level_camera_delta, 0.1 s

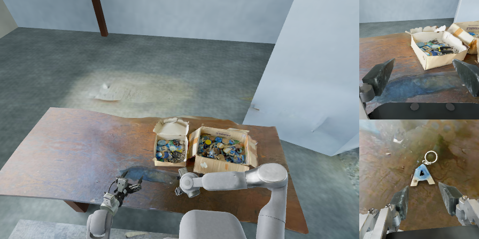R 47 1142 456, -9 97 25, 93 -1 36, 50. L -216 988 493, 33 26 91, 94 0 -34, 88. Camera 1188, 2 74 67, 100 -3 0

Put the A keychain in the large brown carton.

R494519509500500500499
